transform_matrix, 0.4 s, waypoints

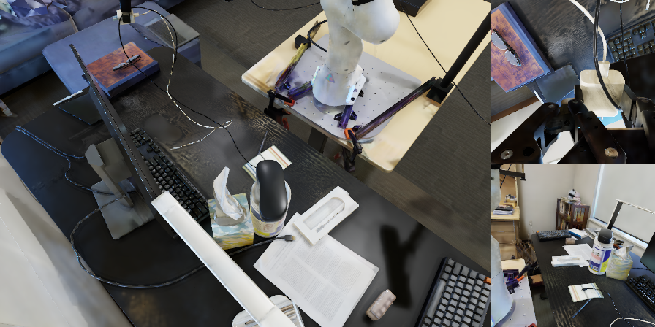R 448 -496 402, 20 -11 -97, 54 84 2, 42. Camera 860 320 951, -40 -35 -85, -66 75 0
matrix: -0.819 0.539 0.199 0.448 0.528 0.842 -0.108 -0.496 -0.226 0.017 -0.974 0.402; gripper: 0.042

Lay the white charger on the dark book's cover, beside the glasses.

matrix: -0.743 0.647 0.169 0.467 0.630 0.762 -0.150 -0.545 -0.226 -0.005 -0.974 0.353; gripper: 0.002
